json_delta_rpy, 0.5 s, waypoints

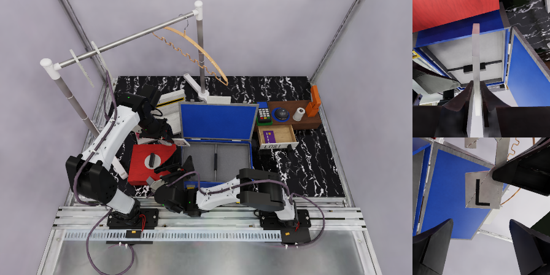R 192 99 185, 99 13 -6, 0 43 90, 76. L 257 152 194, 6 -22 -97, 97 -20 11, 7. Camera -171 12 947, 50 0 -86, 0 -100 0

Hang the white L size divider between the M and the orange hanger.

{"right": {"position": {"x": -2.0, "y": -83.1, "z": 10.6}, "rotation": {"roll": 18.9, "pitch": 9.2, "yaw": -5.6}, "grip": 0.90}, "left": {"position": {"x": 4.6, "y": 33.2, "z": 46.7}, "rotation": {"roll": 14.9, "pitch": -22.1, "yaw": -19.6}, "grip": 0.00}}
